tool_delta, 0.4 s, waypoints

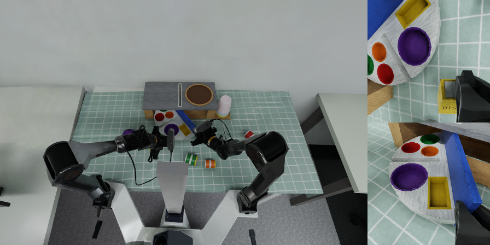R 76 846 469, -48 55 69, 82 0 57, 8. L -92 828 389, 20 91 35, 0 36 -93, 11. Camera 914, 1 85 52, 100 -2 0

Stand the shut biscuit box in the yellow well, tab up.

R505500503500502500495 L527480490512525486489
